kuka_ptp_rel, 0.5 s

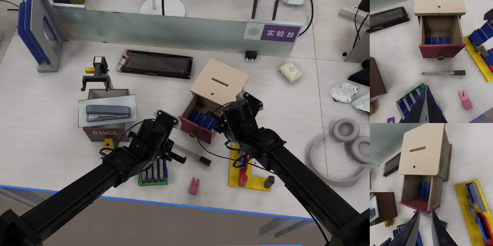R joints 29 92 71 -28 8 57, 396 -113 153, 62 19 -76, -35 -80 -49, 20. L joints -37 91 65 -22 -6 -6, 351 53 130, 57 -33 -76, -50 -86 0, 0. Camera 1 0 953, 44 0 -90, -1 -100 -1

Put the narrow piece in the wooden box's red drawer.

R: PTP_REL {A1 -2.73, A2 -0.71, A3 3.21, A4 -11.93, A5 2.24, A6 -13.34}
R: GRIP(24.4)
